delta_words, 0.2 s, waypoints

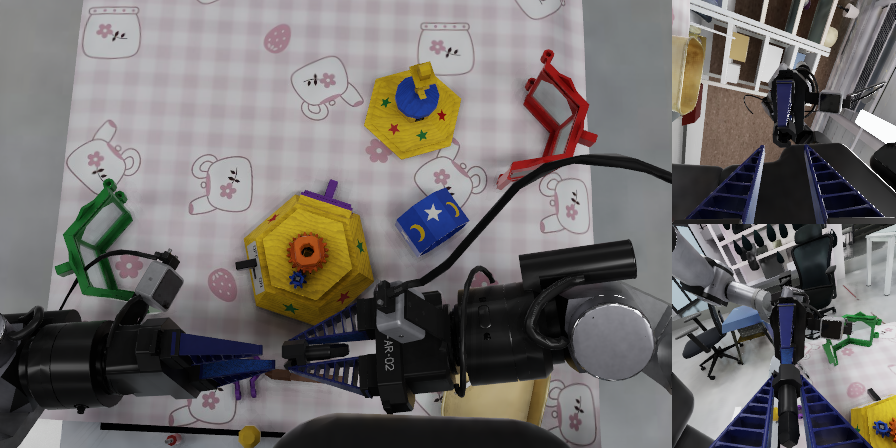R -37 752 33, -98 20 -8, -2 30 95, 26. L -75 759 32, 98 -20 9, -21 -93 29, 42. Camera 968, 0 98 21, 100 0 0

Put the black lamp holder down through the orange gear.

R right 0 close 25 L right 14 up 3 tipaway 0
